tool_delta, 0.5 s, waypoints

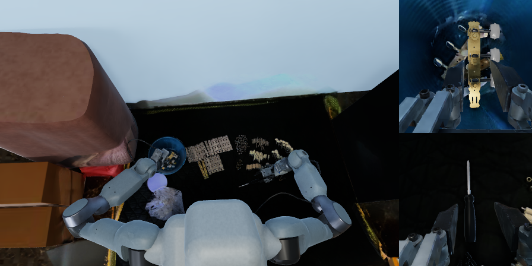R 349 1468 235, -56 81 -20, -34 0 94, 41. L -184 1452 349, 22 90 37, 85 1 -52, 27. Camera 1551, 1 94 33, 100 -1 0

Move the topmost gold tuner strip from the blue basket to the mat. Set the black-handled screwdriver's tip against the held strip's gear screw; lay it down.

R487496515500500501499 L502499517500499500499
